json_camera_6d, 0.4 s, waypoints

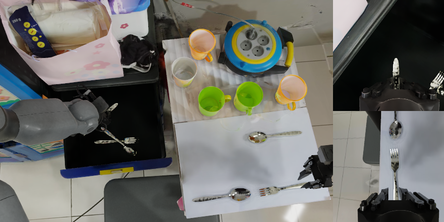R 407 216 1007, -17 50 85, -16 -86 48, 26. L -219 3 1246, 10 -8 99, 66 75 -1, 12. Camera 1373, 0 -26 -97
{"right": {"position": [0.407, 0.216, 1.007], "rotation": [-0.972, 0.051, -0.229, -0.158, -0.864, 0.479], "gripper": 0.026}, "left": {"position": [-0.219, 0.003, 1.246], "rotation": [0.742, -0.657, -0.132, 0.662, 0.749, -0.008], "gripper": 0.012}}

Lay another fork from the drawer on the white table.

{"right": {"position": [0.391, 0.209, 1.003], "rotation": [-0.966, -0.038, -0.255, -0.079, -0.897, 0.434], "gripper": 0.026}, "left": {"position": [-0.187, -0.006, 1.107], "rotation": [0.669, -0.693, -0.270, 0.654, 0.721, -0.230], "gripper": 0.000}}
